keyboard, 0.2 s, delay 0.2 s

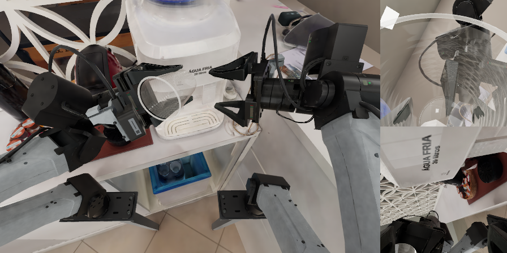R 60 256 263, -87 28 40, 21 95 -21, 82. L -18 203 219, 95 -32 7, 32 85 -42, 53. Camera 571, 0 83 55, 100 0 0

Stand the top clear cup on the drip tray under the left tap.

R> a1 f24 w9 k1 e5 l3 L> d1 f15 w1 k4 q3 j2 x2
